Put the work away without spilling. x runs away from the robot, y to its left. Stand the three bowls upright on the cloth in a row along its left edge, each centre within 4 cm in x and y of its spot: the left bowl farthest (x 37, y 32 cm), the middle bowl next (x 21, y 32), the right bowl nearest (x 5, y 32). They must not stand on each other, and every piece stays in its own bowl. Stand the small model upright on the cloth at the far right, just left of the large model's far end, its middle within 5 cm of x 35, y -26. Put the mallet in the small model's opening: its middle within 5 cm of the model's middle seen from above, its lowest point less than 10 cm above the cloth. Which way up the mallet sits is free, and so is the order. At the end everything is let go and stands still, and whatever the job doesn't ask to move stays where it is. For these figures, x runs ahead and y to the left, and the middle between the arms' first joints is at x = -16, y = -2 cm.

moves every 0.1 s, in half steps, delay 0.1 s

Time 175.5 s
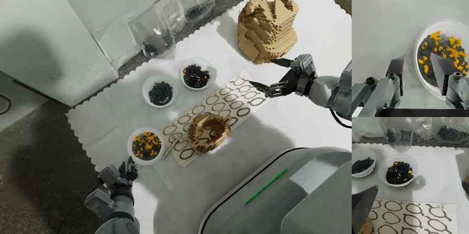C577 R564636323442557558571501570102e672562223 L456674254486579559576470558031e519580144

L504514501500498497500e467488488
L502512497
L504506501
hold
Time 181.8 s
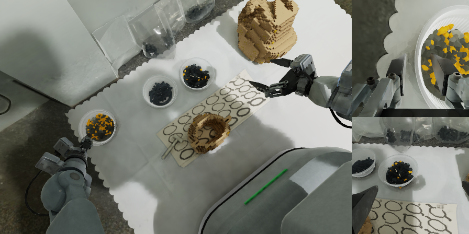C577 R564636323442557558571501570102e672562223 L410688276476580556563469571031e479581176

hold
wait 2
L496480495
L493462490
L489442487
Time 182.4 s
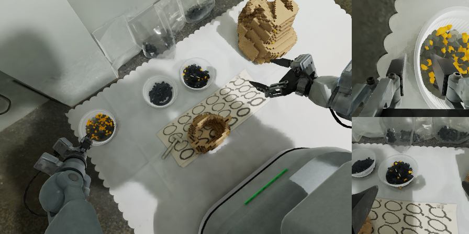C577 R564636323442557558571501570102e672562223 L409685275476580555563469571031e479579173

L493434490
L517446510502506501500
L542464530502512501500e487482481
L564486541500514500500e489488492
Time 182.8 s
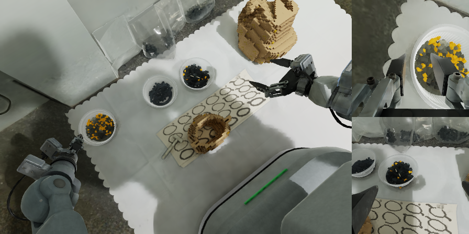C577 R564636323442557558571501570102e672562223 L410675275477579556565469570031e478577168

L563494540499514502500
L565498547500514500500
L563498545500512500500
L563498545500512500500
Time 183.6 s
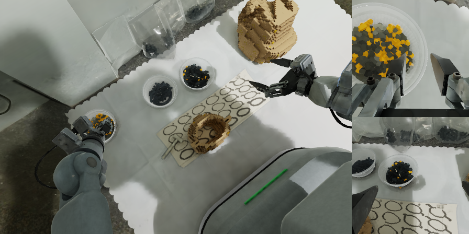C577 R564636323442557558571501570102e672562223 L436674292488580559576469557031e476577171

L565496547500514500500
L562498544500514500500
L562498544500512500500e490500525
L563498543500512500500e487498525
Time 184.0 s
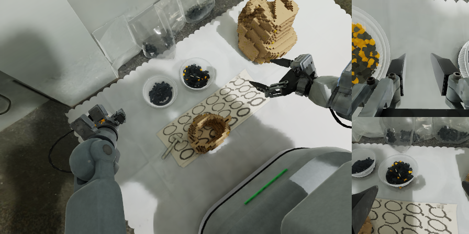C577 R564636323442557558571501570102e672562223 L448674301494580560581469550031e476578175

L560496543500514500500
L537498527500508500500
L533498523500506500500
L531502522499506502500e490496517
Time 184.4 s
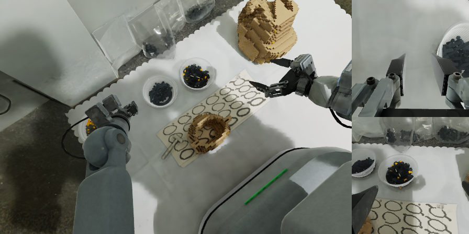C577 R564636323442557558571501570102e672562223 L456673307497580560584469545031e475579180

L537500527500508500500e485494521
L523500516500506500500
L515506510
L517510510500502500500
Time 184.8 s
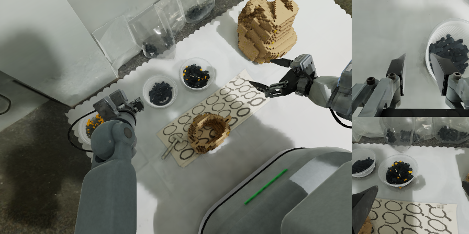C577 R564636323442557558571501570102e672562223 L462674311500580560586469542031e473578183

L517510510e490494515
L511508508500504500500e485490514
L508508506
L508510506
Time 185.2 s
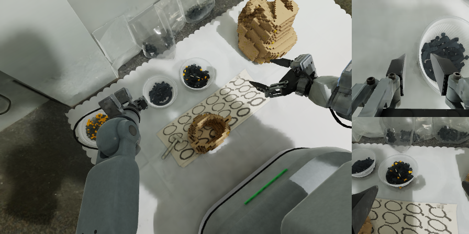C577 R564636323442557558571501570102e672562223 L464675313501580560586469540031e473578185

L513510509500502500500
L508506506
Le488492506
Le488490503
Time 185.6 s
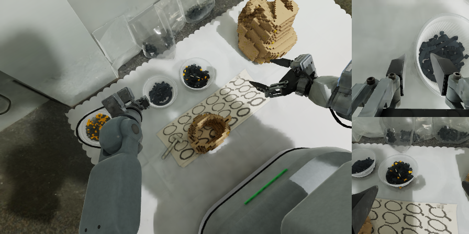C577 R564636323442557558571501570102e672562223 L467676314502579561586468539031e473578186

hold
hold
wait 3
L501518508
L502534518
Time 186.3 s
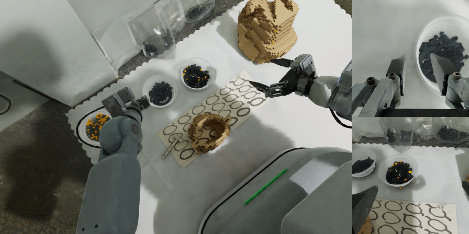C577 R564636323442557558571501570102e672562223 L466678314501580561587469539031e472578188

L504546525
L503550524
L501534513
L498524506
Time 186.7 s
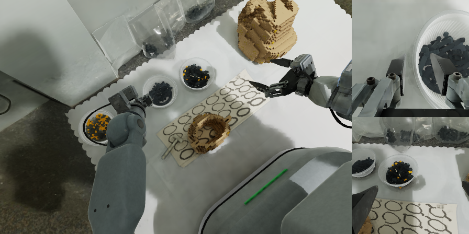C577 R564636323442557558571501570102e672562223 L468686318502580560587469539031e475581195

L497520510
L503514510500500500470
L500506503500500500470
L496498502502500501480
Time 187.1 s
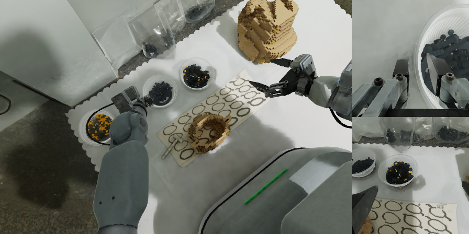C577 R564636323442557558571501570102e672562223 L468689320502580560587469539013e476581197

hold
hold
hold
L500488500
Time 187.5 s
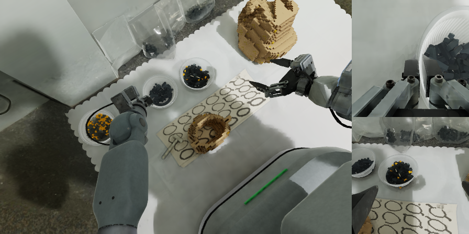C577 R564636323442557558571501570102e672562223 L467689320501579561587469539005e476581197

L500476500
L502460501
L502450504
L504464505
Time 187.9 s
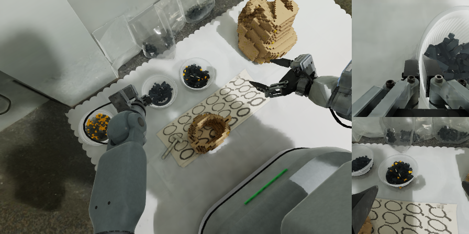C577 R564636323442557558571501570102e672562223 L467683319501580560587470539005e474580195

L505484506e490492500
L504498501e492494504
hold
L497496505
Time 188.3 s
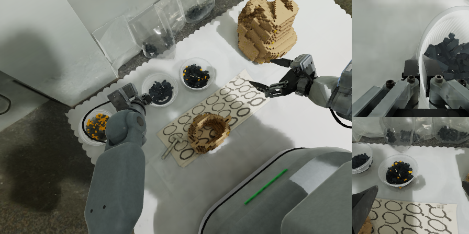C577 R564636323442557558571501570102e672562223 L468681319501580560587469539005e473579194

L499496504
L499498504
hold
hold
hold
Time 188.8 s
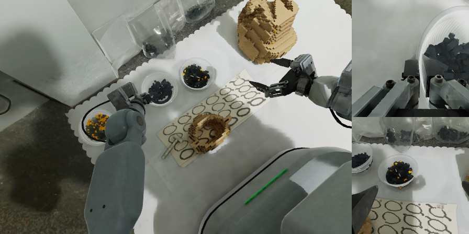C577 R564636323442557558571501570102e672562223 L467681320501579561587469539005e472579193

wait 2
L496500482
L490500466
L483502444497496500496
L484500437498494499496
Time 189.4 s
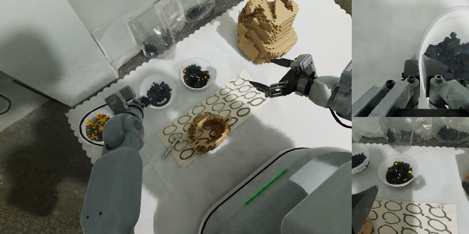C577 R564636323442557558571501570102e672562223 L465681314500580560586470540005e471577189

L483500434500494500496
L483500431
L484500432500496500496
L480500434501494498496
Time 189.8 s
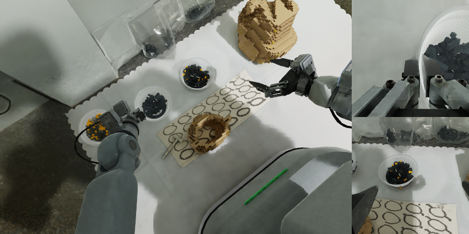C577 R564636323442557558571501570102e672562223 L460681301498580560585470543005e470573178

L480500434
L479500433500496500496
L476500434500494500496
L479500433
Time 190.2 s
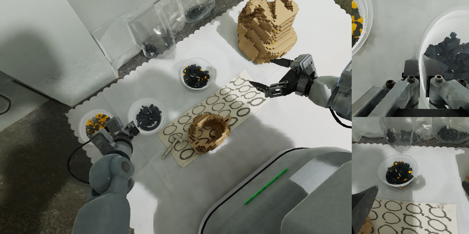C577 R564636323442557558571501570102e672562223 L456680288496579561583469546005e468568168

L474500433498496499496
L472500433500494500496e504478456
L474500437500494500496e506478457
L473504434
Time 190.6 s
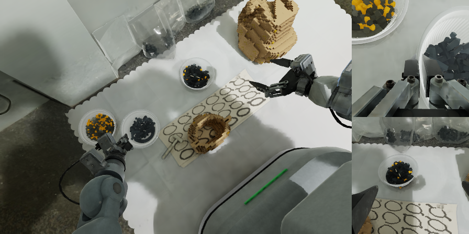C577 R564636323442557558571501570102e672562223 L451680276494579561582469549005e468564161

L468500438500494500496
L465502436499494502496
L466502434497494500496
L463502434
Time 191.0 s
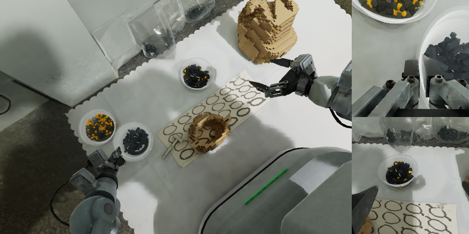C577 R564636323442557558571501570102e672562223 L444680262491580560579469553005e467558154

L462502436500496500496
L462504436500494500496
L477504457
L481508464
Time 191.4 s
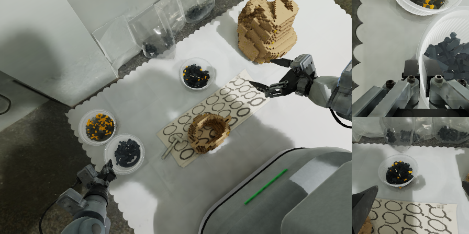C577 R564636323442557558571501570102e672562223 L437681253490579560578469555005e466553150

L482512470500498500496
L478516462e510504490
L485510472e509504491
L493514485498498499496
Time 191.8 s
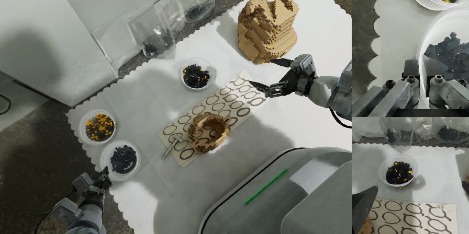C577 R564636323442557558571501570102e672562223 L434683246489579560577469555005e467553149

L497518493
L500518497
L498516496
L498516496
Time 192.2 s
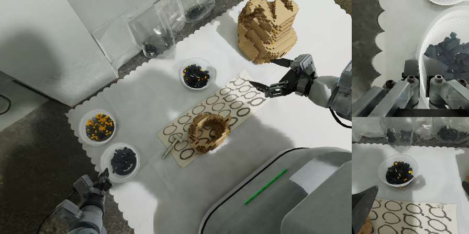C577 R564636323442557558571501570102e672562223 L433686246489580559577469556005e468555150

L498516496
L498516496
L497508498500498500526
L498504499500500500526
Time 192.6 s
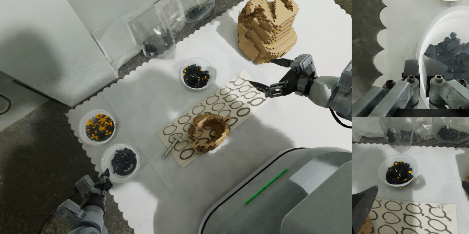C577 R564636323442557558571501570102e672562223 L433688245489580559577469556009e469557151

L501502498499500502521
L501500498499500502506
hold
L501502496
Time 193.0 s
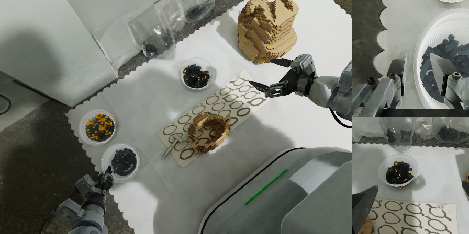C577 R564636323442557558571501570102e672562223 L433688246488580559577469556030e469557151

L501502496
hold
hold
hold
hold
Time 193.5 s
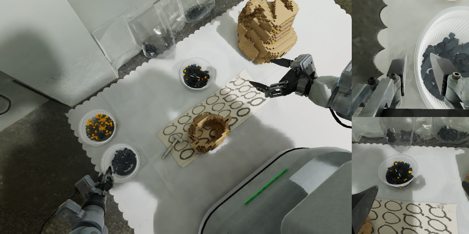C577 R564636323442557558571501570102e672562223 L433689245488580559577470556030e469556150

L495482497
L490464493
L485444494
L488434496
L510446520501504498500
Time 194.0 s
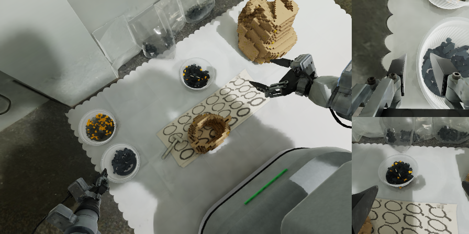C577 R564636323442557558571501570102e672562223 L430679243488580559577470557030e467551148

L531464542501506498500
L549482559501508498500
L546490563503508500500
L548496564503508500500
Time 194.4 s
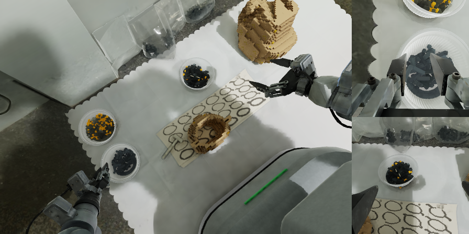C577 R564636323442557558571501570102e672562223 L437675252491580559579470553030e466549148

L546498560501508498500
L545496561501508498500e514538515
L543496563502508501500e516540516
L543494563503506500500
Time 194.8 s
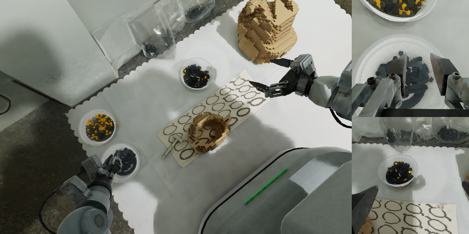C577 R564636323442557558571501570102e672562223 L446675263494580560582470548030e467555151

L545494561501506498500
L545494561501506498500
L546494563503508500500
L545496561502508501500
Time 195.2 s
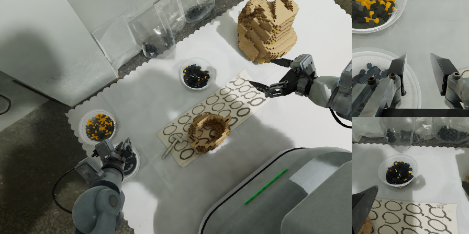C577 R564636323442557558571501570102e672562223 L455674275497580560584469544030e469562156

L544498559500508500500
L546496560501508498500
L543496560500508500500
L543496560500506500500
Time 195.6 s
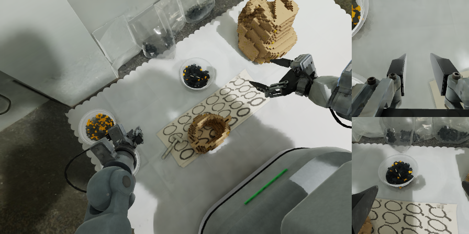C577 R564636323442557558571501570102e672562223 L464674286501580560587470540030e471568163

L543496560503506500500
L543498557500508500500
L541500556500508500500
L542496562503508500500
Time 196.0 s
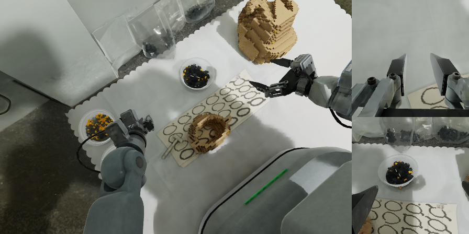C577 R564636323442557558571501570102e672562223 L473674298504580560588469535030e473574171

L541500556500506500500
L541498556500506500500
L543496557500508500500
L541498556500508500500
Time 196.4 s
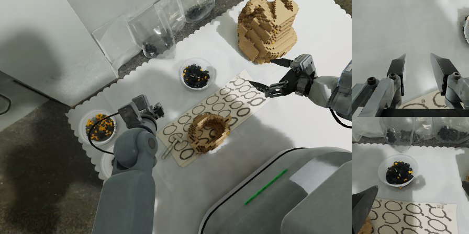C577 R564636323442557558571501570102e672562223 L481673307506580560590469531030e475578179

L541498559500508500500e498510558
L543500557500506500500e496506561
L540498558500506500500
L543500557500508500500
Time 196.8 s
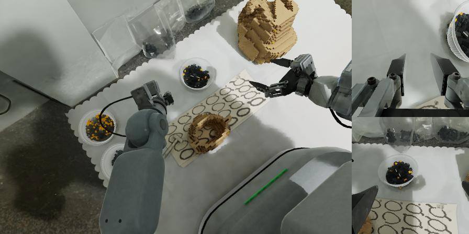C577 R564636323442557558571501570102e672562223 L490673319510580560591469527030e476581189

L538500557499508502500
L523500533
L519500528500504500500e492492536
L519504528e489490539
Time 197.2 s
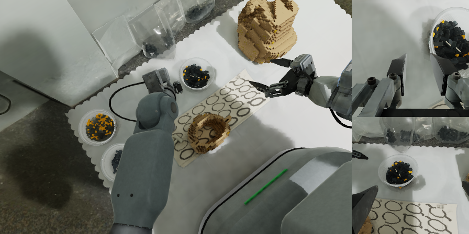C577 R564636323442557558571501570102e672562223 L497673328512580559592469523030e477582199

L522498535502504501500
L517500524
L510506517
L510508517500502500500e493492527
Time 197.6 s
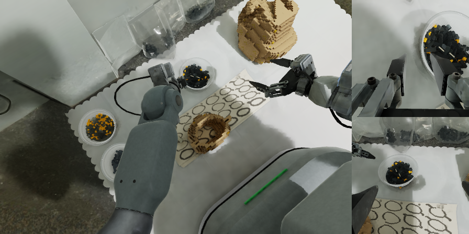C577 R564636323442557558571501570102e672562223 L501674333513580559593469521030e477581205

L510508517e489488529
L505508513
L509508511500502500500
L509508511
